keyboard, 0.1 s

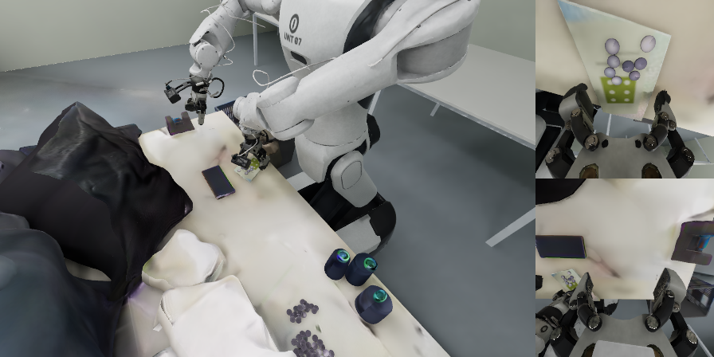R -291 514 822, -30 94 -18, -52 0 85, 109. L -56 666 723, 0 100 1, -87 0 50, 104. Camera 677, 0 73 69, 100 -1 0

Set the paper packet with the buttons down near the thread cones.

L> d1 f2 s1 x4
